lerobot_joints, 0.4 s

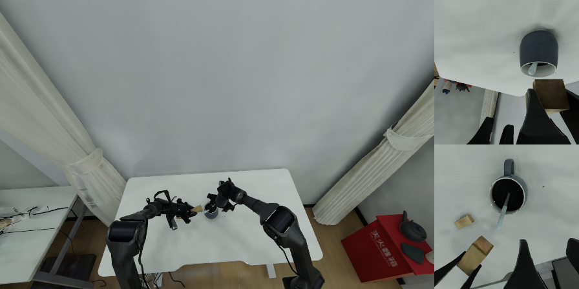R joints 37 123 -92 4 53 65, 357 -9 216, 11 16 -98, -48 -86 -19, 47. L joints -5 113 -57 -67 41 -69, 356 129 180, 17 -63 -76, 90 40 -14, 28. Camera -43 17 1117, 68 -4 -73, -8 -100 -1
{"right_j1.pos": 36.8, "right_j2.pos": 122.9, "right_j3.pos": -91.7, "right_j4.pos": 3.9, "right_j5.pos": 53.0, "right_j6.pos": 65.2, "right_grip.pos": 47, "left_j1.pos": -5.3, "left_j2.pos": 113.5, "left_j3.pos": -56.9, "left_j4.pos": -66.9, "left_j5.pos": 41.1, "left_j6.pos": -68.8, "left_grip.pos": 28}

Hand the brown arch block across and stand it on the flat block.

{"right_j1.pos": 35.2, "right_j2.pos": 127.1, "right_j3.pos": -97.3, "right_j4.pos": 5.8, "right_j5.pos": 55.9, "right_j6.pos": 42.3, "right_grip.pos": 56, "left_j1.pos": 4.9, "left_j2.pos": 121.6, "left_j3.pos": -65.8, "left_j4.pos": -57.5, "left_j5.pos": 49.2, "left_j6.pos": -56.7, "left_grip.pos": 12}
